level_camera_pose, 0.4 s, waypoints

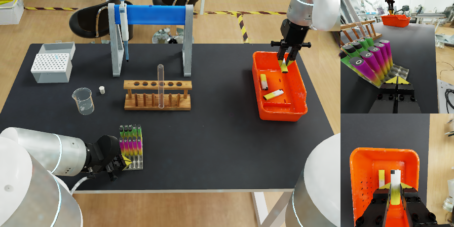R 432 761 866, 0 100 -1, 100 0 -5, 21. L -124 839 481, 63 71 32, 44 1 -90, 0. Camera 859, 1 78 63, 100 -1 0
R608690467500600499600500495021 L469710370563571532544501410000

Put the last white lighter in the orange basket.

R608696467500600499600500495009
